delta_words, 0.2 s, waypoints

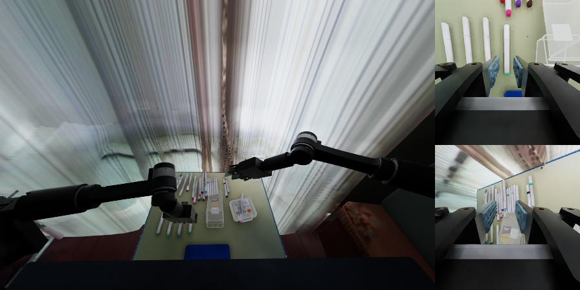R 59 542 435, -53 75 40, 82 57 0, 32. L -138 663 278, 0 97 26, 100 0 0, 25. Base. Camera 739, -1 63 78, 100 1 0

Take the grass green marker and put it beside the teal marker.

R right 0 tipaway 0 open 2 L left 9 up 24 away 14 tipaway 0 open 2 B500500500
